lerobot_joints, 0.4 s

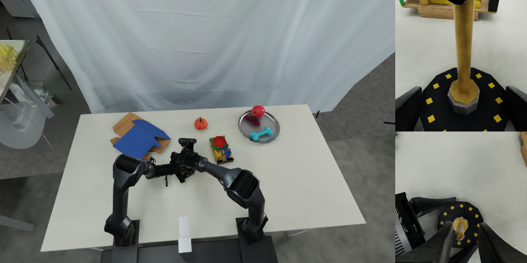R joints 25 108 -77 -26 54 72, 318 -10 118, 43 -5 -90, -12 -99 0, 25. L joints -27 124 -42 54 -53 -14, 320 -3 10, 32 -82 -48, -93 -37 1, 80. Camera -149 -11 1054, 56 -4 -83, -3 -100 3
{"right_j1.pos": 24.5, "right_j2.pos": 108.0, "right_j3.pos": -76.9, "right_j4.pos": -26.2, "right_j5.pos": 53.9, "right_j6.pos": 71.8, "right_grip.pos": 25, "left_j1.pos": -26.8, "left_j2.pos": 123.6, "left_j3.pos": -41.8, "left_j4.pos": 54.0, "left_j5.pos": -52.7, "left_j6.pos": -13.8, "left_grip.pos": 80}

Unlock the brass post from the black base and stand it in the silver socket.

{"right_j1.pos": 24.5, "right_j2.pos": 108.6, "right_j3.pos": -76.9, "right_j4.pos": -25.8, "right_j5.pos": 52.9, "right_j6.pos": 71.5, "right_grip.pos": 0, "left_j1.pos": -26.9, "left_j2.pos": 123.5, "left_j3.pos": -41.8, "left_j4.pos": 54.1, "left_j5.pos": -52.7, "left_j6.pos": -13.5, "left_grip.pos": 69}
